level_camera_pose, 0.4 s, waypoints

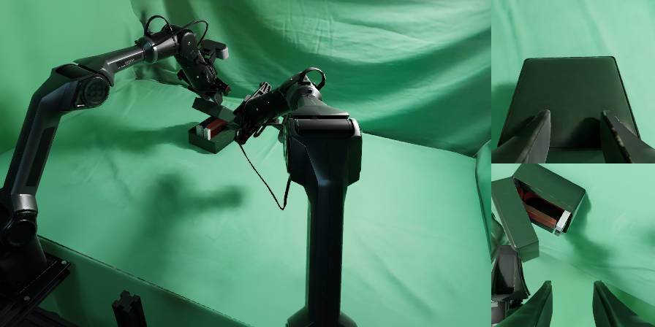R -18 496 837, -57 60 56, -37 42 -83, 27. L -84 519 991, 29 88 39, 80 -1 -59, 34. Camera 655, 0 60 80, 100 -1 0
R495624459443560556463542417027 L479630498529588539580499441034

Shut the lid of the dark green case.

R495624459443560556463542417029 L473643491524591533581500441034
